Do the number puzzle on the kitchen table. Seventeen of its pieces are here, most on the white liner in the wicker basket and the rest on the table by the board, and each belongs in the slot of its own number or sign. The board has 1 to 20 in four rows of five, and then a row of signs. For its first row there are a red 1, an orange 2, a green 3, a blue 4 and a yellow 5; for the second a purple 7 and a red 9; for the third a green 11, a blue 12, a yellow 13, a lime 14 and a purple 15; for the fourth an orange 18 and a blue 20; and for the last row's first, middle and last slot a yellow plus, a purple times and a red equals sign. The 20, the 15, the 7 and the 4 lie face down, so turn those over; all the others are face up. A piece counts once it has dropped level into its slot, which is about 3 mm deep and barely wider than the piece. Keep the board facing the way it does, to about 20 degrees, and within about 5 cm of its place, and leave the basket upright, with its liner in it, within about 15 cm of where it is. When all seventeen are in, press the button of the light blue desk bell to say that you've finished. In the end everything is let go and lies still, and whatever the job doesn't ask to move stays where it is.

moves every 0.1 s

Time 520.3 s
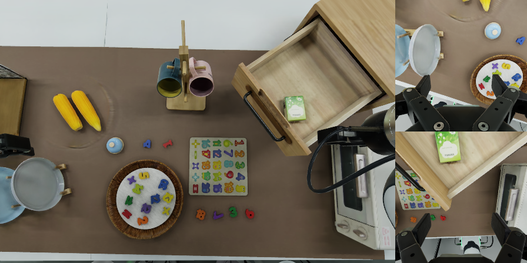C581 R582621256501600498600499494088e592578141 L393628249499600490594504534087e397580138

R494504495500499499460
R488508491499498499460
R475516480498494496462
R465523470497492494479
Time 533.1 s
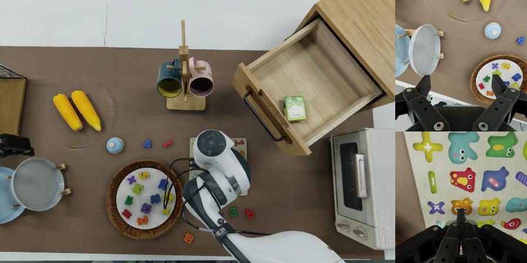C581 R509709241499599483600501501001e572591164 L393628249499600490594504534087e397580138

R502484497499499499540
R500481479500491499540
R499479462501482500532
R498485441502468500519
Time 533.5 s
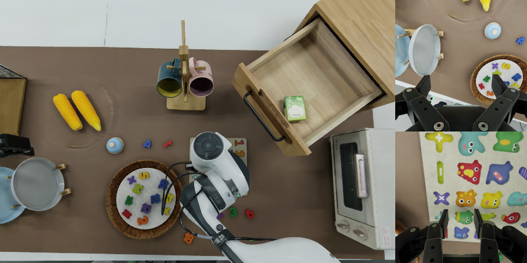C581 R507705237501598483599501510045e572589161 L393628249499600490594504534087e397580138

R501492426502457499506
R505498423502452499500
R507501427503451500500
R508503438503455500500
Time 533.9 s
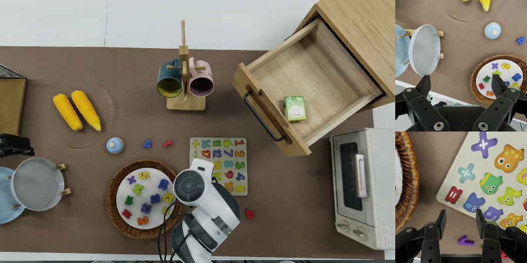C581 R504704218508598483588501548048e573584152 L393628249499600490594504534087e397580138

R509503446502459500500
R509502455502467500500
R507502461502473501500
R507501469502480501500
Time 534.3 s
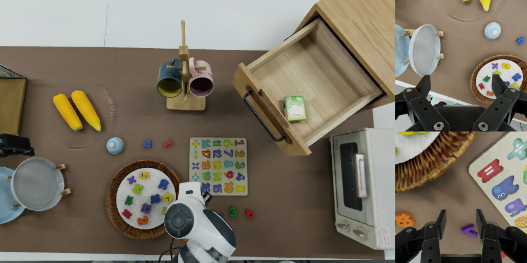C581 R504706202514598487563501577048e574581143 L393628249499600490594504534087e397580138

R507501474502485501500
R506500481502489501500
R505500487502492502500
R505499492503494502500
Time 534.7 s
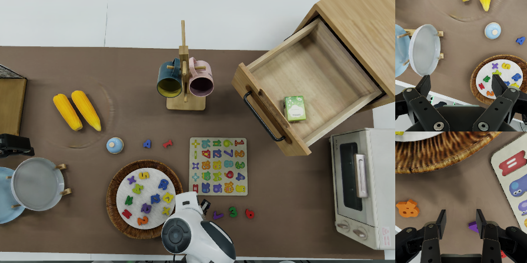C581 R504706196516598488556501583048e575580140 L393628249499600490594504534087e397580138

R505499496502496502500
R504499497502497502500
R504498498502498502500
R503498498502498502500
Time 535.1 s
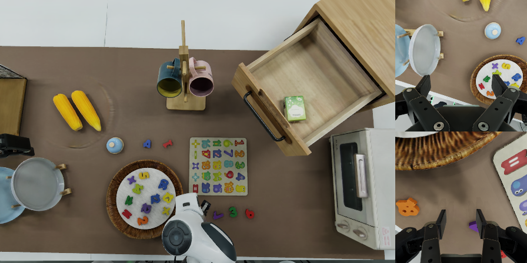C581 R504706195516598489555501584048e575580139 L393628249499600490594504534087e397580138

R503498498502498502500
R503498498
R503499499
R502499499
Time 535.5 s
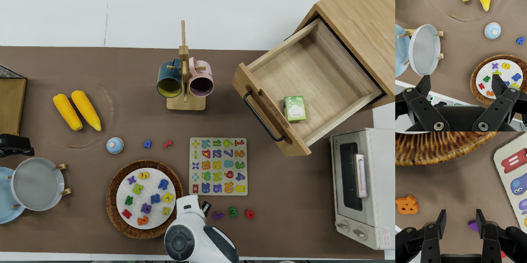C581 R505706195515598491553500585048e576579137 L393628249499600490594504534087e397580138

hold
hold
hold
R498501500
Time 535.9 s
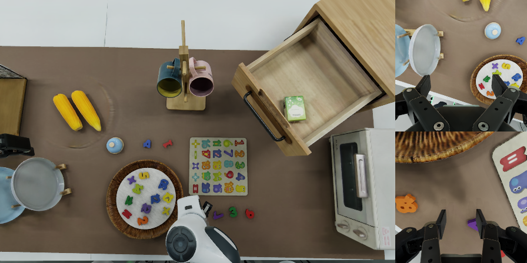C581 R506706195515598491553500585048e576579137 L393628249499600490594504534087e397580138

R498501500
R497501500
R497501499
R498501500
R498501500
